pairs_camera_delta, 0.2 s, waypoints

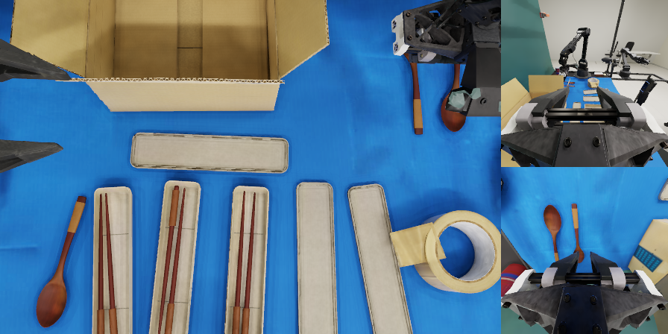R 245 -155 653, -13 14 98, -99 -1 -13, 21. L -174 -50 399, 100 3 3, -2 97 -25, 61. Camera 681, 2 -21 -98

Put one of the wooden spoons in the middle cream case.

R: position x=+12 y=+4 z=+14 rotation rx=-1.6 ry=+2.3 rz=-0.7 grip=-1 | L: position x=+0 y=+0 z=+0 rotation rx=-0.1 ry=+0.0 rz=+0.0
